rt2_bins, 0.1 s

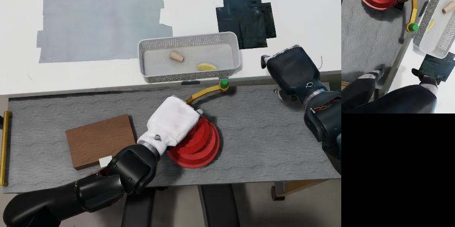R 500 -211 134, 21 10 -97, 88 42 23, 50, tips -3 83 170, -4 153 178, -13 98 123, -34 102 116, -48 104 110. L 401 -23 85, 3 -9 -100, 71 -70 9, 47, tips 2 117 134, 1 189 137, 10 127 91, 27 127 89, 49 130 87. Camera 172 20 1004, 28 -1 -96, -4 -100 0

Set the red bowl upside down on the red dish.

0 128 128 128 128 128 128 130 128 128 128 128 128 128 128 128 128 128 128 128 128 128 128 127 126 120 129 130 128 255 128 128 128 128 128 128 128 128 128 128 128 128 128 128 128
